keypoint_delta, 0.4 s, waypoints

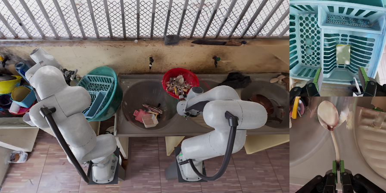R 345 1158 513, 0 100 -7, 97 1 24, 9. L -493 955 645, 34 94 -6, -15 -1 -99, 76. Camera 1217, 1 86 51, 100 -2 0

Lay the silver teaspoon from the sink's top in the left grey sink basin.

R496476511513501497496500492 L500500500500500504499500495
